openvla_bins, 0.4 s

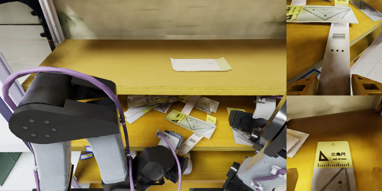R 385 76 617, 19 -25 95, 98 14 -16, 84. L 115 192 550, 68 -10 73, 72 26 -64, 36. Camera 526, -1 -76 -65

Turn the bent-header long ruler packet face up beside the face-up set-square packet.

128 128 128 128 128 128 232 130 127 128 115 154 131 68
